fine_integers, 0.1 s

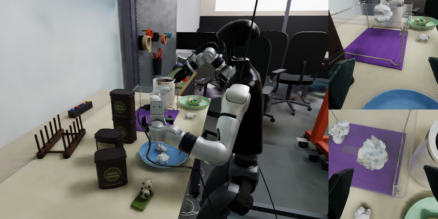R 330 -271 194, 74 24 -63, 31 -95 -1, 85. L 286 108 140, 33 -93 -16, -94 -33 0, 85. Camera -10 859 506, 31 -87 -38, -94 -34 0
33046,-27103,19403,-26815,-4156,-12828,8492,28641,10848,13972,15920,-11357,13525,8466

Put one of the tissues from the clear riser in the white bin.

32942,-26212,19127,-26756,-4464,-12482,8540,28643,10852,13983,15920,-11359,13529,8465
